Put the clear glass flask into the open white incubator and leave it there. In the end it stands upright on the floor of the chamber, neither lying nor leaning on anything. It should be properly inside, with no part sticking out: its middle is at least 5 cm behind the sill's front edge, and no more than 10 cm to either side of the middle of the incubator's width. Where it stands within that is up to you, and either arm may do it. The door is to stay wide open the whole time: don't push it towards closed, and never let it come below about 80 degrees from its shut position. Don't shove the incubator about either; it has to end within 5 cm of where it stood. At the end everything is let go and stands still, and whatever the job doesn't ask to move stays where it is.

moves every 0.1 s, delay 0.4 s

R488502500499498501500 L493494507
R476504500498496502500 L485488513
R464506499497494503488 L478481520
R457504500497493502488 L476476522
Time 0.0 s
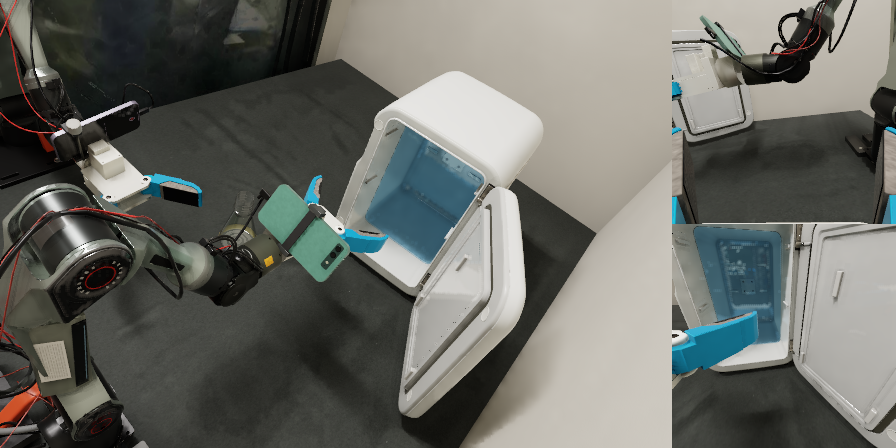C544 R551635404571513570570501429157 L470646379574498432433512427157

R456503500497493502493 L476476522
R455503500496492502490 L479480518
R456504499496492502491 L483485514
R456505499496492502500 L486488512
R470503499497494501500 L491492508
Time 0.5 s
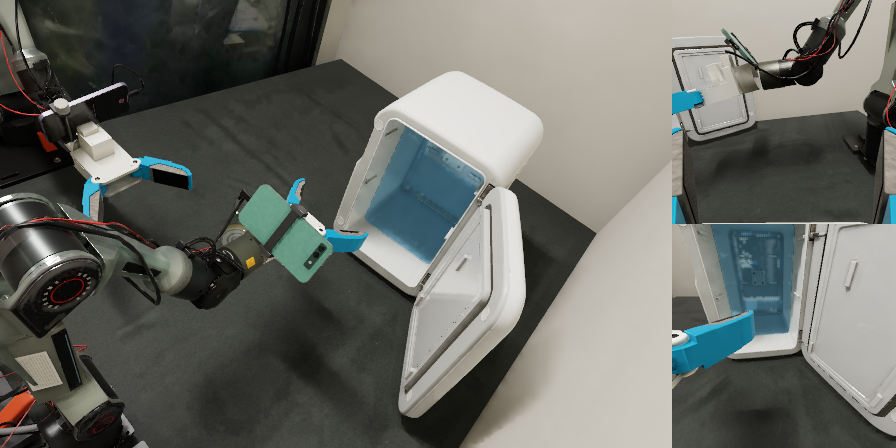C544 R537638404565519574575501434145 L462640386574498432433512427157

R471505498497494501489 L495495504
R467508498497493501489 L498497501
R459511499496491502494 L498497501
R470508500497494502500 L498497501
R472512499497494501485 L498496500
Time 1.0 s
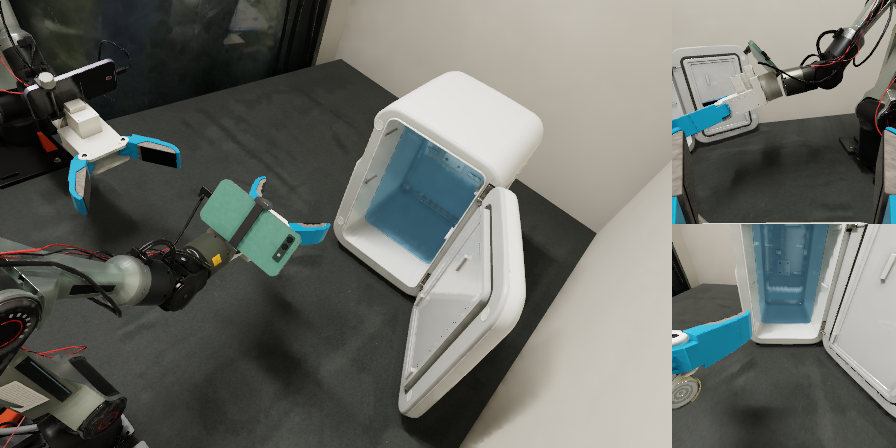C544 R522640404557525579581501441132 L458636391574498432433512427157

R471516499497493501486 L499497500
R466521499496492501493 L500498500
R476513499498494501500
R479513500499495500484
R482515500499496500484
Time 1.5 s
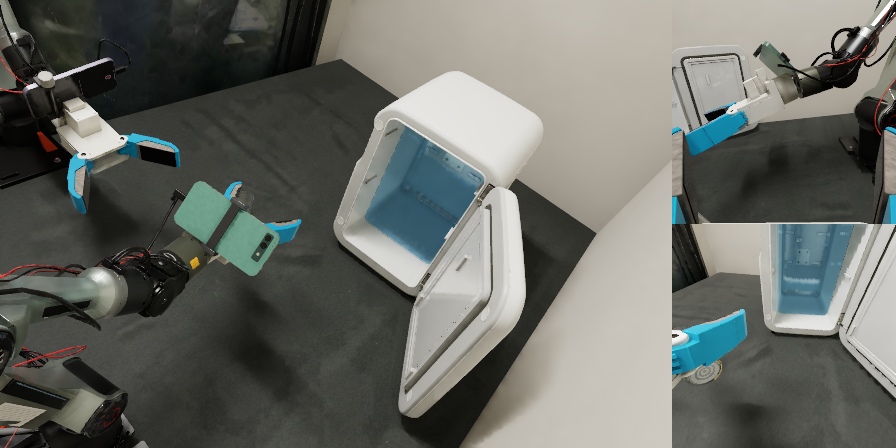C544 R508646404547531583587501450113 L457636391574498432433512427157

R481516500499495500492
R485515500499496500500
R488510501
R490508502500497500491
R493506501500498499491
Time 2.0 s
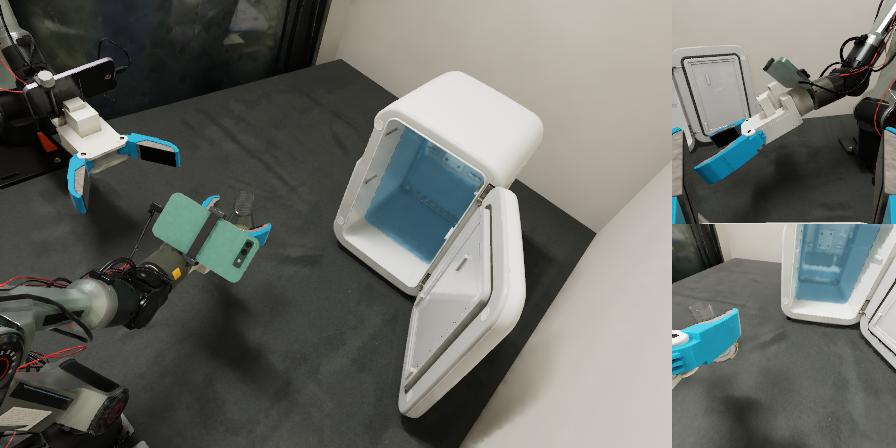C544 R498655403539536585591501458097 L457636391574498432433512427157

R495505501501499499495
R495505501501499499500
R496504501
R497503501501499499500
R497503501500499499500
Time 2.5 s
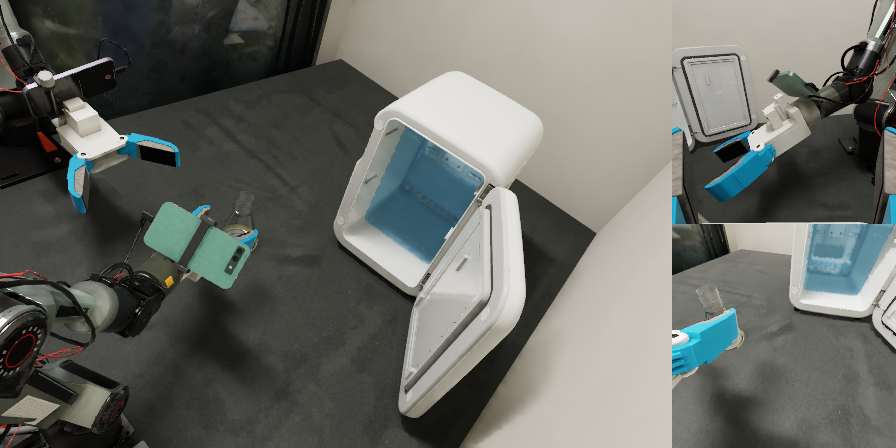C544 R494660403536538585592501461088 L457636391574498432433512427157

R498502501
hold
R499498501
R499497501
R499497501
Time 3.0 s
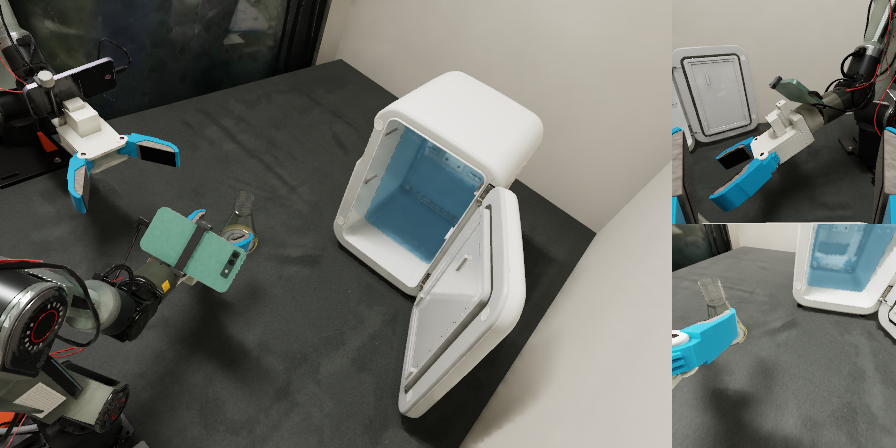C544 R492663403535539585592501462088 L457636391574498432433512427157

R500497501
hold
hold
hold
hold
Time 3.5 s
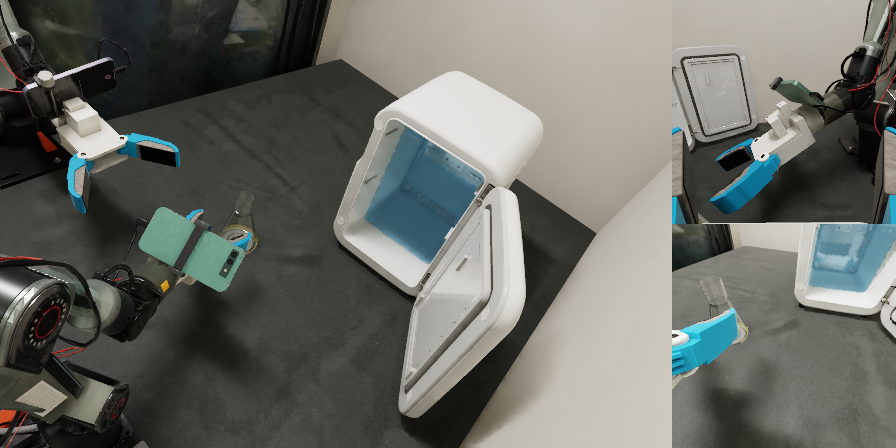C544 R492663403535538586593500462088 L457636391574498432433512427157

R503500510
R507500519501499500500
R511498532503499499500
R514492541505499499500
R511490539506499499500
R512490538505499499500
R513493538505499499500
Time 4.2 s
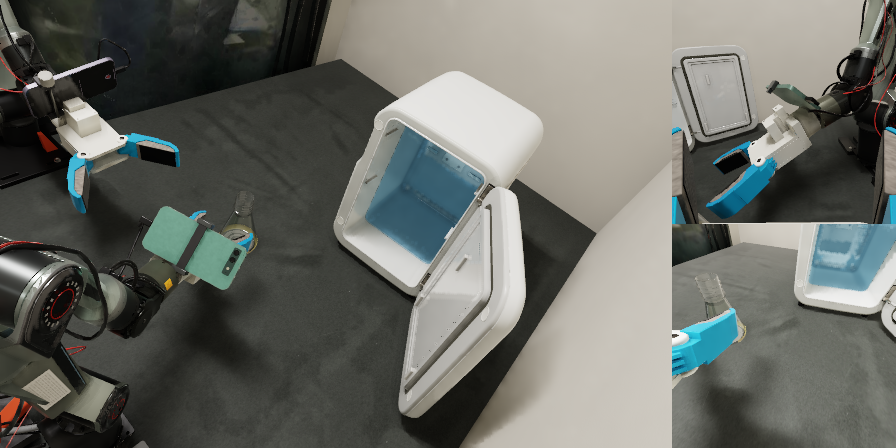C544 R494665407535540585593499462088 L457636391574498432433512427157

R511493533504499500500
R508493525503499500500
R504493515503499500474
R502495509502500500474
R501496505501500500487
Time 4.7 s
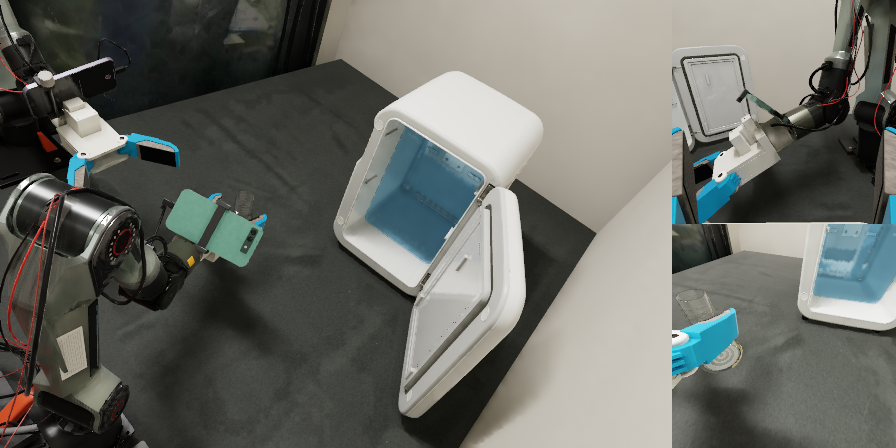C544 R499665422535536587593500463088 L457636391574498432433512427157

R501494505
R501494504
R501494504
R500496503501500500460
R500498502501500500460
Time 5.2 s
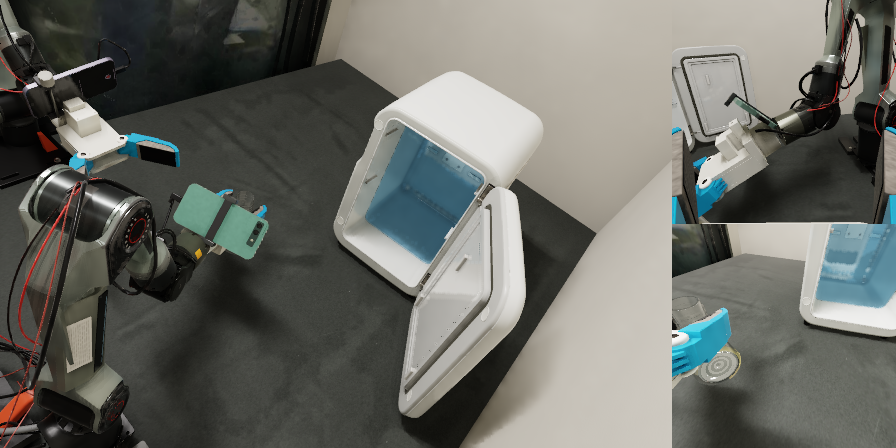C544 R500665424535535587593500463063 L457636391574498432433512427157

R500499500500500500474
R500499500500500500483
R500500500500500500483
R500500500500500500483
R500493500
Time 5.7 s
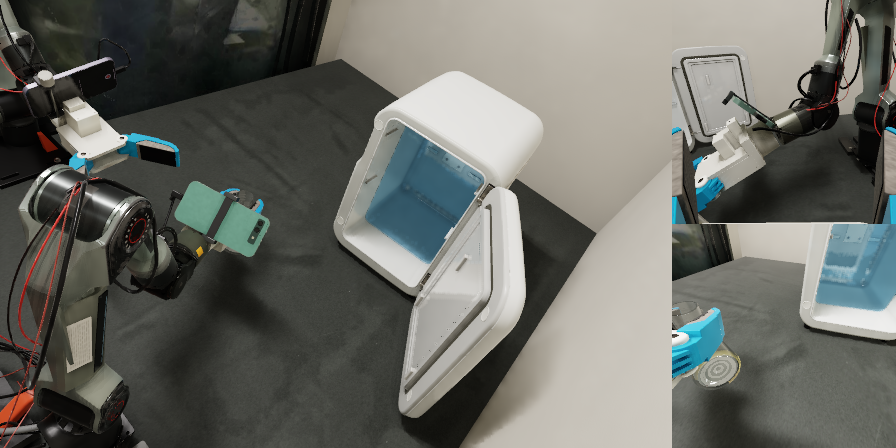C544 R500664425535534588593500463039 L457635391574498432433512427157

R500487500
R500476500
R500464501
R501459502
R501459503503500499490
R501471502
R502482501
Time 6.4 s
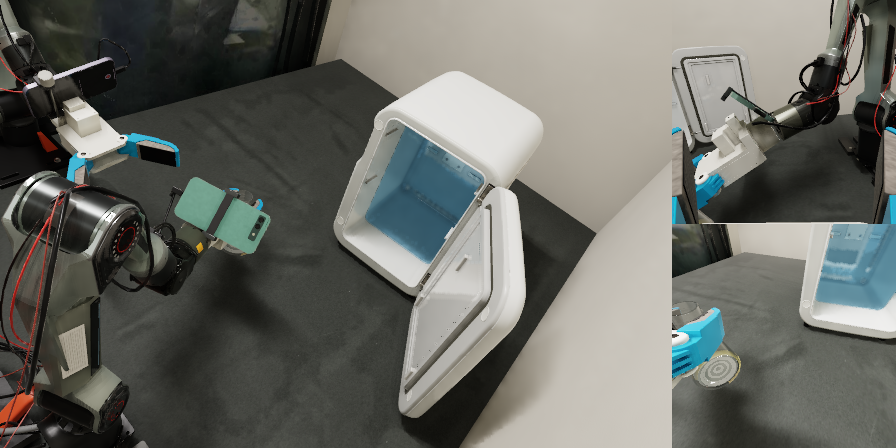C544 R500661425534537586593500463039 L457635391574498432433512427157

R502489501
R502490501
R502488502503500499490
R502488502503500499490
R502489502503500499490
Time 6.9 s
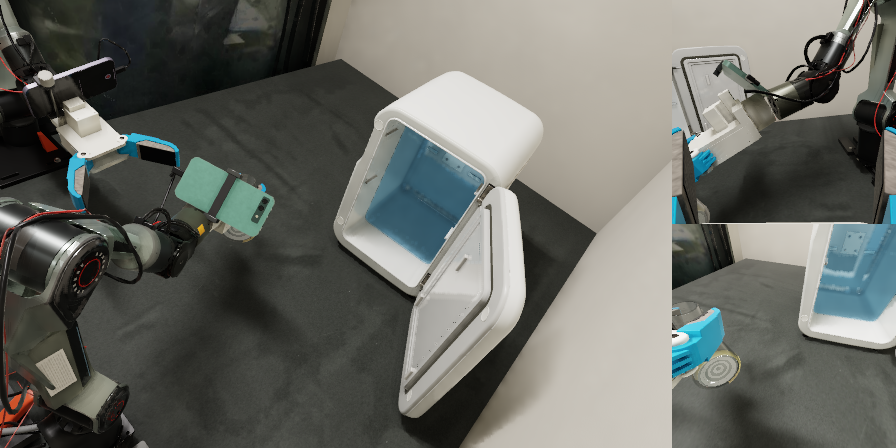C544 R500653425534537586593501463039 L457635391574498432433512427157

R501492501
R500495501
R500496501
R500496501
R500497501
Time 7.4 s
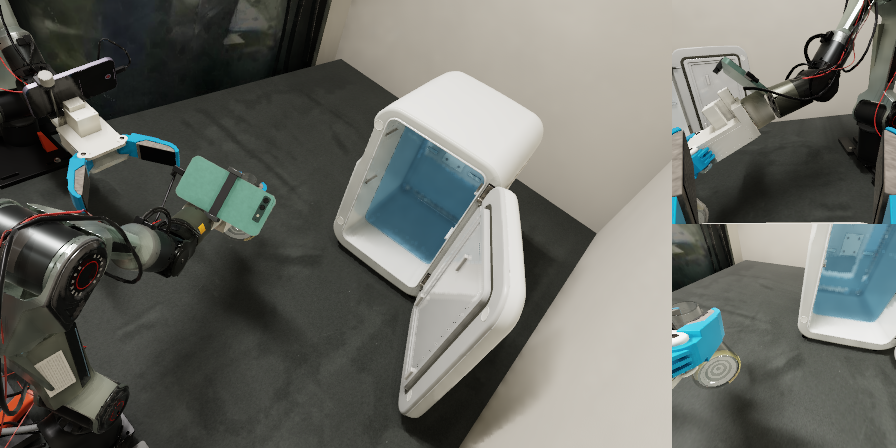C544 R500651425534536587593501463039 L457635391574498432433512427157

R500498501
hold
hold
hold
hold
hold
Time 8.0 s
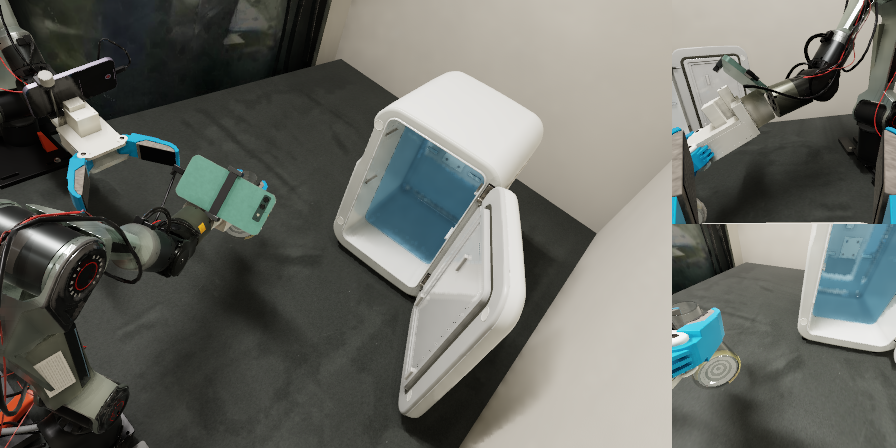C544 R500650425535534587593501463039 L457635391574498432433512427157

R512500497500502500490
R523499494500505500490
R535498490500507500490
R540498489499508500490
R540500488499508500490
R540503488498508501490
R541506487497508501490
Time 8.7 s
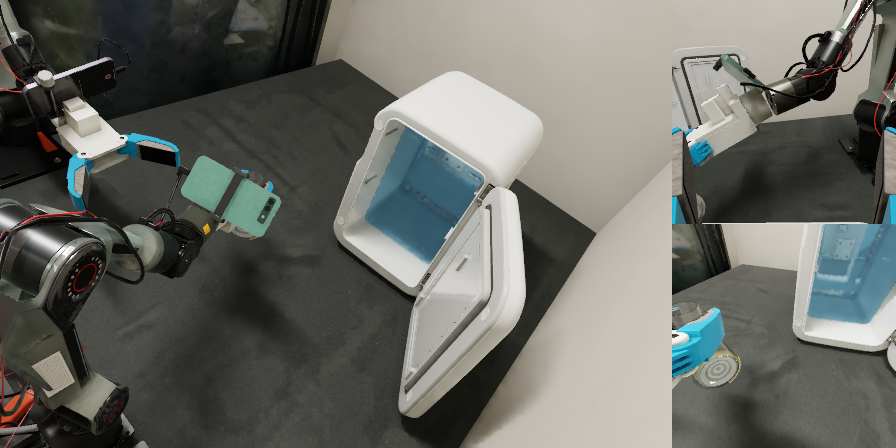C544 R506649424538533586591501459039 L457635391574498432433512427157

R542507487497509502490
R542508487497509502490
R543508487497508502490
R543508486497508502490
R543507486497508502490
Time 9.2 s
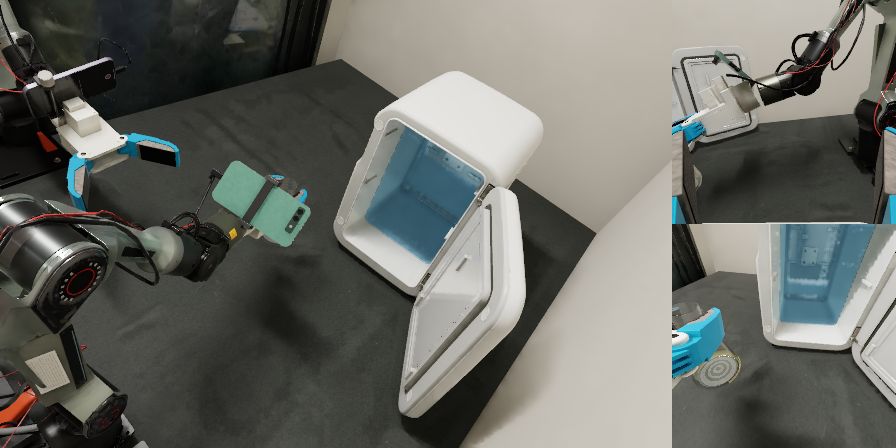C544 R524645419549531581586501448039 L457635391574498432433512427157

R542507487497508502490
R543507487497508502490
R543508489497508502490
R544508491497507502490
R544508492497507502490
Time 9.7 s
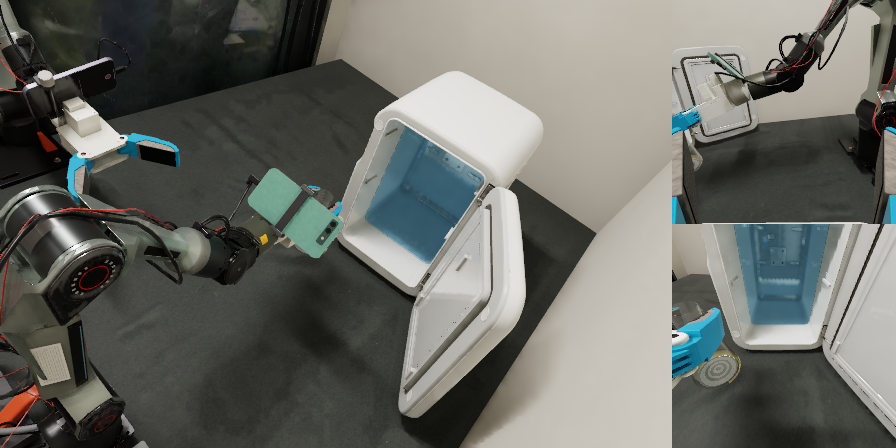C544 R542644414558531575579501439039 L457635391574498432433512427157

R543508498497506502490
R543508504498505502490
R542508508498505502490
R539509515498504503490
R536509520497503503490
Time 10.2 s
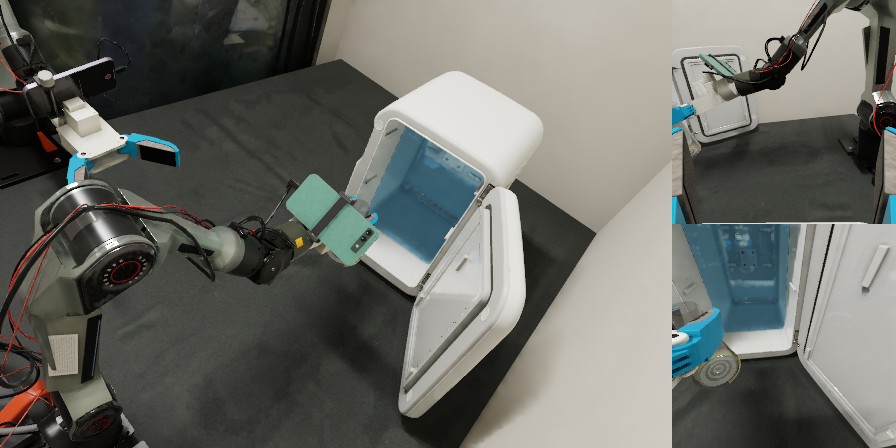C544 R560643412565532569572501431039 L457635391574498432433512427157

R535509523498503503490
R532510526498502503490
R529510529498502503490
R526510529498502503490
R516510521499501503490
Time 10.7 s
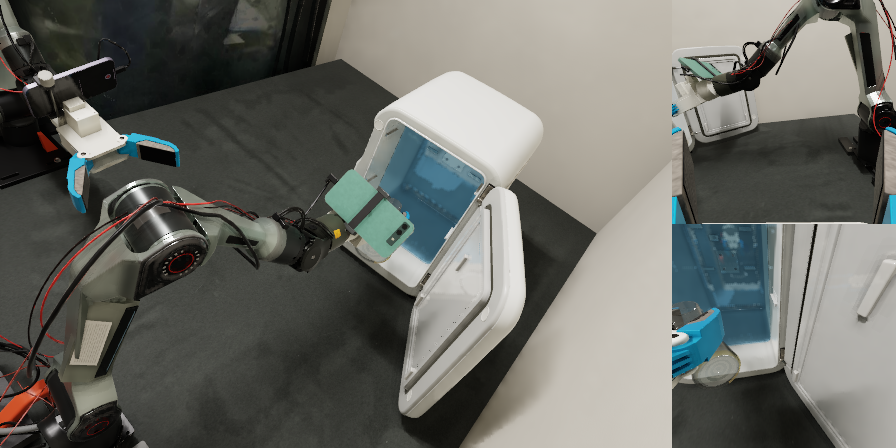C544 R577643419568532566570499428039 L457635391574498432433512427157

R512514517499501503490
R511516514499501503490
R511517513498501502490
R509517511498501502490
R507515509
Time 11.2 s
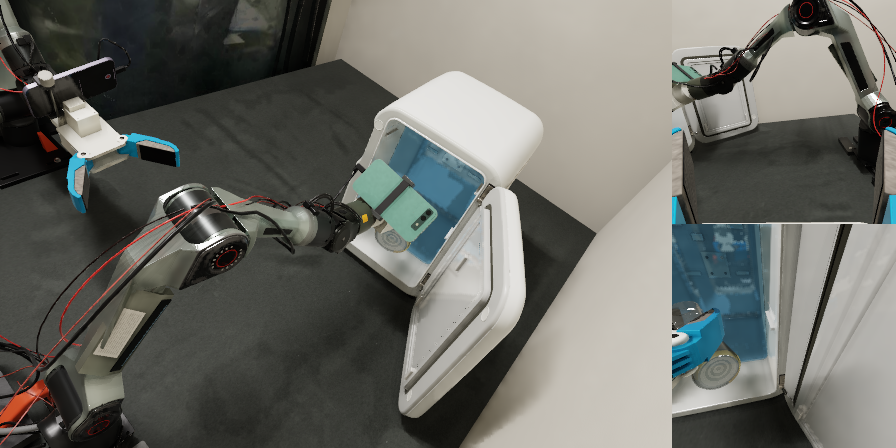C544 R588644429569533565569500427039 L457635391574498432433512427157

R504511506
R501511504
R499512502
R498514502
R498515501
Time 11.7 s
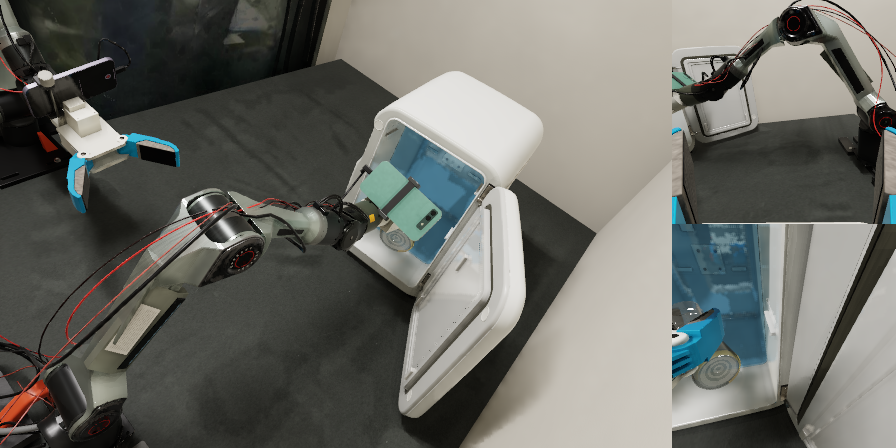C544 R592649433569534564568500427039 L457635391574498432433512427157

R498514501
R498511501
R497509501
R496508501
R496509501
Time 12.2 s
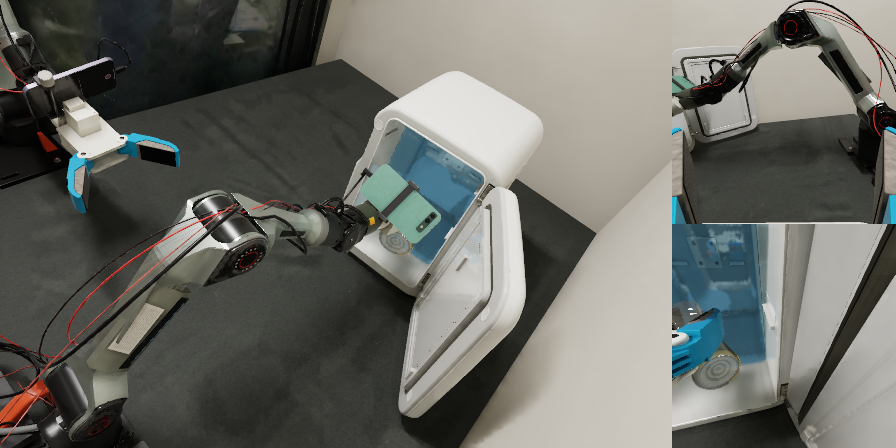C544 R593651434569534564568500426039 L457635391574498432433512427157

R496509500
R497508500
R497508500
R497508500
R498507500
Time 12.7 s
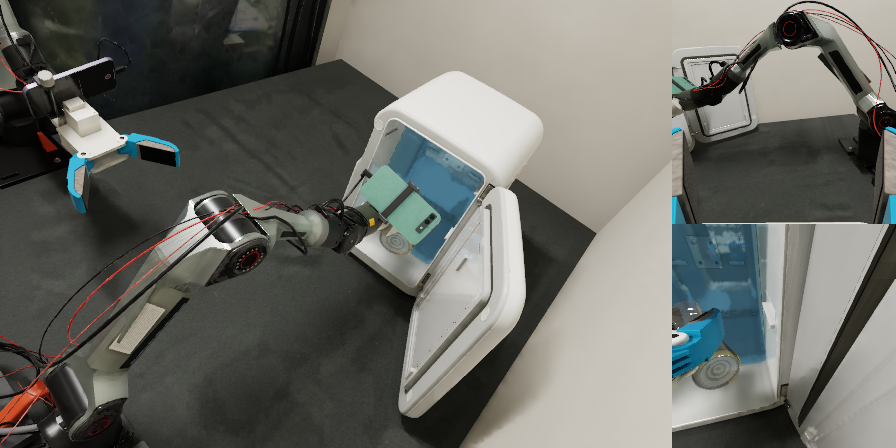C544 R593652434569534564568500426039 L457635391574498432433512427157

R498507499
R499506499
R499506499
R499506499
R499506499
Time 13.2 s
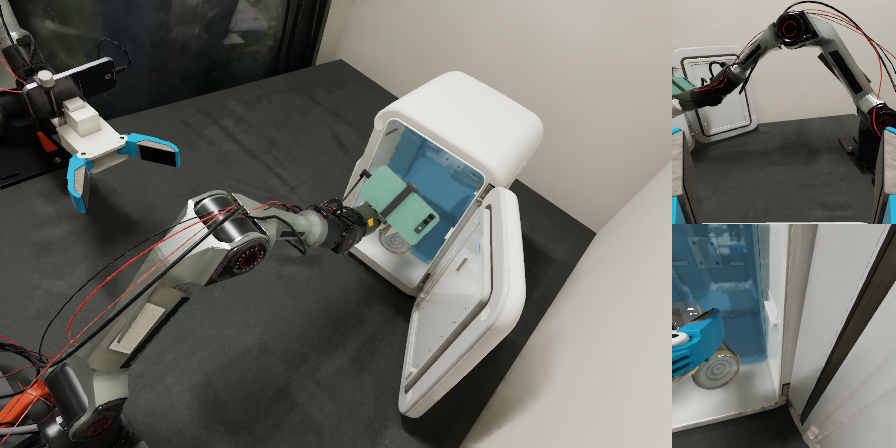C544 R593652434569533564568500426039 L457635391574498432433512427157

R499505499
R499505499
R499505499
R499505499
R499504499
R500504499
R500504500
R500504500
R500503499
R500503500
R500503500
R500503500499500501529
R500503500499500501529
R500501500500500500521
R502493501
R502488502503500497500
R502487502503500498500
R502488502503500498500
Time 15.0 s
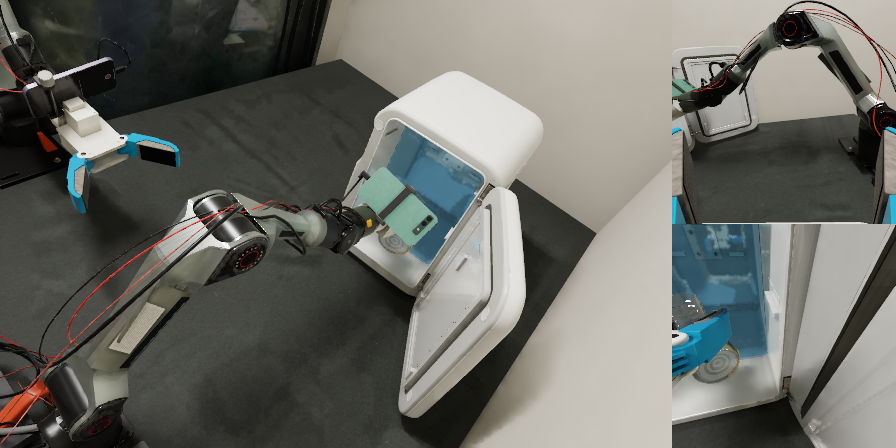C544 R591656433568538562568500426067 L457635391574498432433512427157

R497487496502500498500
R492484492502500498500
R484480483502500498500
R478474475503500497500
R473468468503500496500
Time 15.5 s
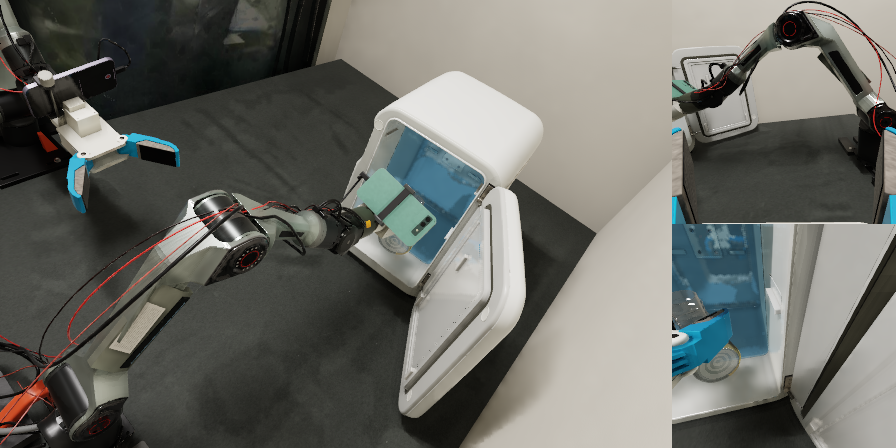C544 R591655434568536563568500427067 L457635391574498432433512427157

R471464463504501496500
R473465463503501496500
R474468465503501496500
R480475472502501496500
R485481477502501497500
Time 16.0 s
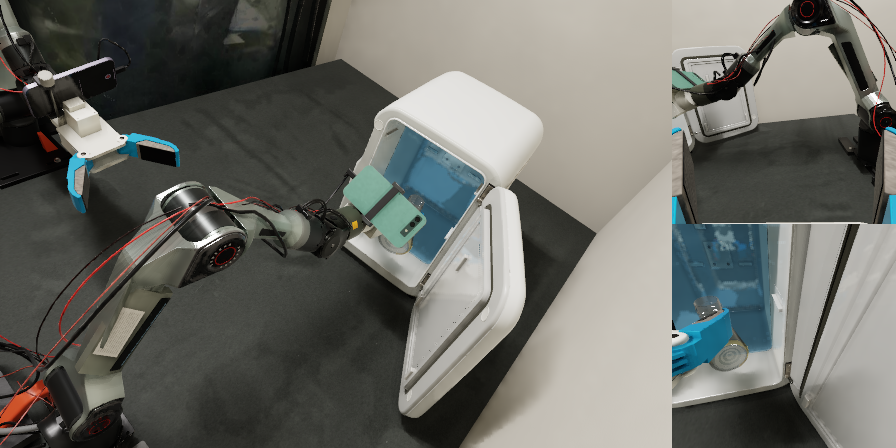C544 R581646425569532565569501427067 L457635391574498432433512427157

R493489485
R498495491
R501498494
R502499495
R502498496
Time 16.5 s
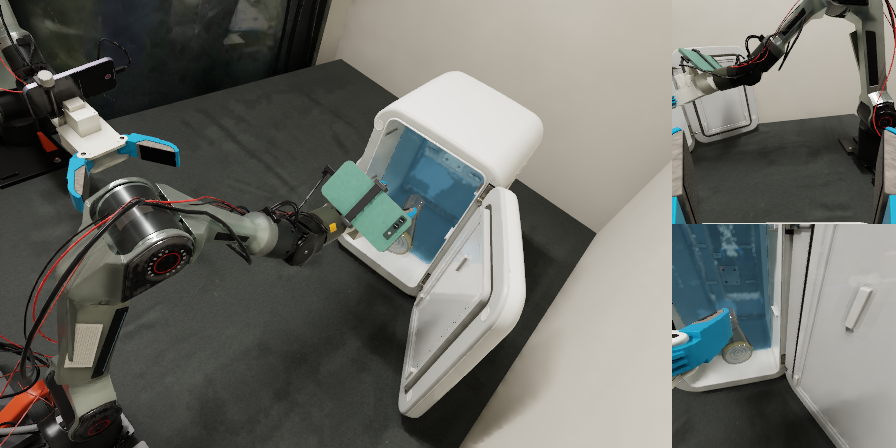C544 R572635416570527566568501427067 L457635391574498432433512427157

R502498496
R502498496
R501499498
hold
hold
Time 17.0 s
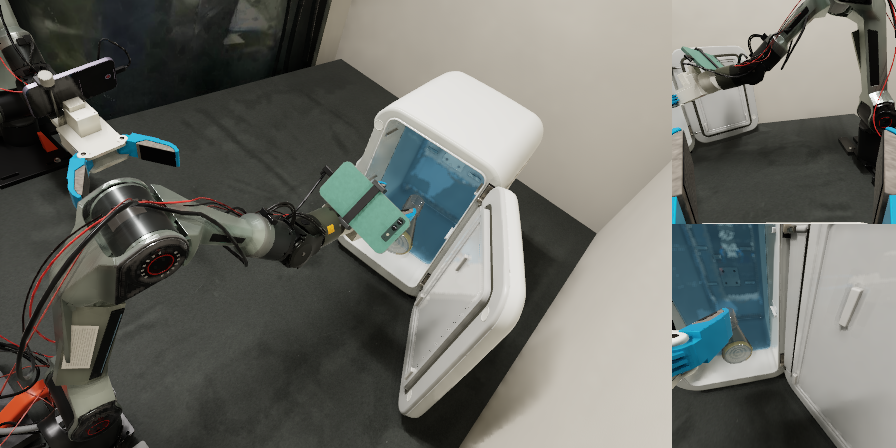C544 R572635415571527566568501427067 L457635391574498432433512427157

hold
hold
hold
hold
hold
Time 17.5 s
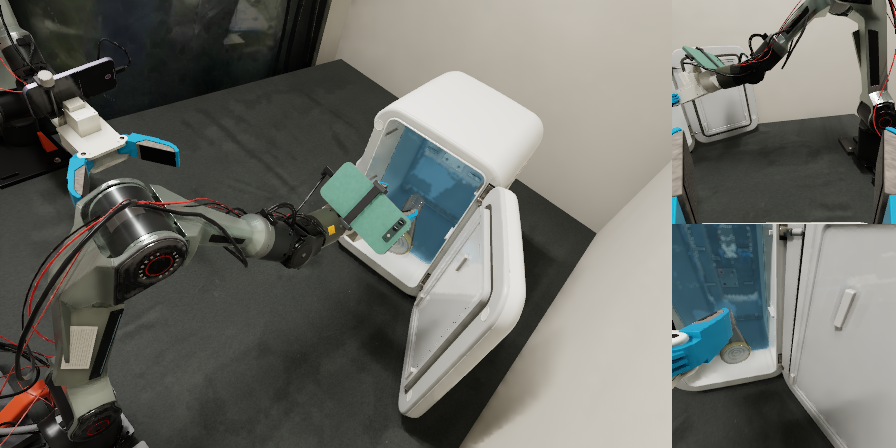C544 R572635414571527565567501426067 L457635391574498432433512427157

hold
hold
hold
hold
hold
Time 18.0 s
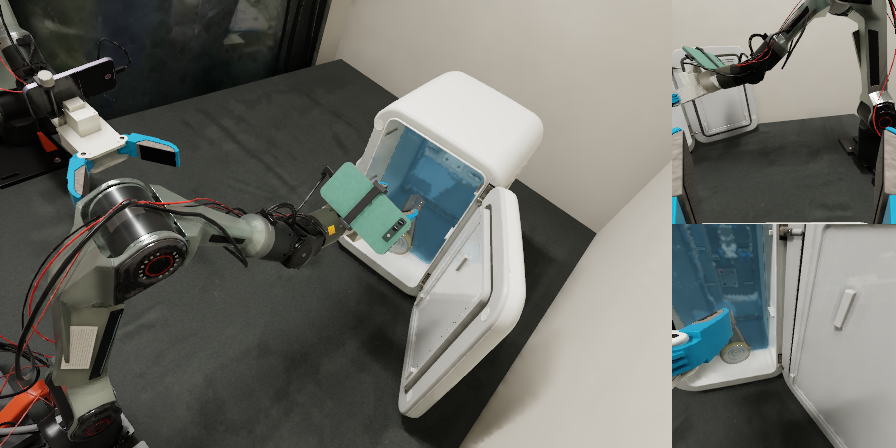C544 R572635414571527565567501426067 L457635391574498432433512427157

hold
hold
hold
hold
hold
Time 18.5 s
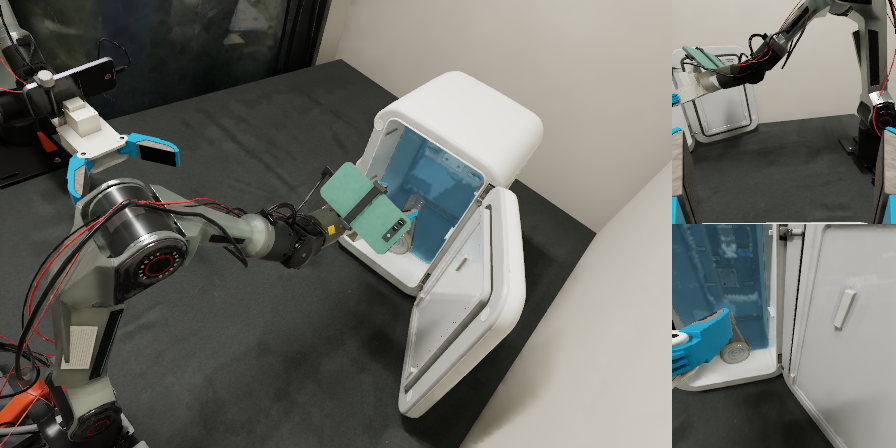C544 R572635414571527565568501426067 L457635391574498432433512427157

done
